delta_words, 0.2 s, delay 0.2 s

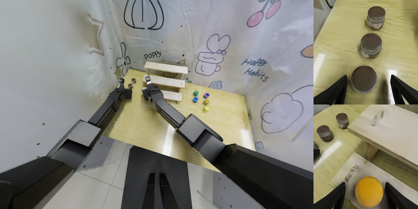R -49 498 379, -29 64 71, 92 0 39, 55. L -217 547 412, 9 65 76, 99 0 -12, 59. Base. Camera 573, 1 88 48, 100 -1 0

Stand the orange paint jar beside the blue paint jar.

R left 2 up 5 away 4 tipleft 1 close 19 L right 2 up 30 near 11 tipaway 0 open 1 B500500500
